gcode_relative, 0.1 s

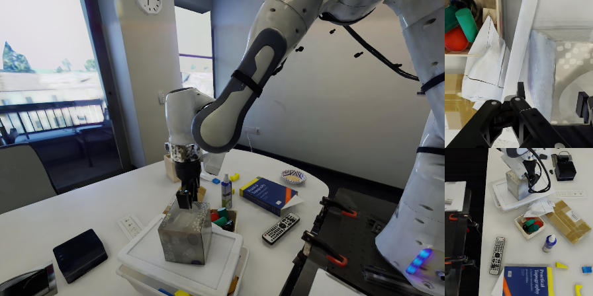R 516 242 228, 0 0 -100, -52 85 0, 52. Camera 148 523 591, 60 -71 -36, -77 -64 -2

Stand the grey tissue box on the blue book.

G91 G1 X0.3 Y0.1 Z0.0 A0.0 B0.0 C0.0 S51.5
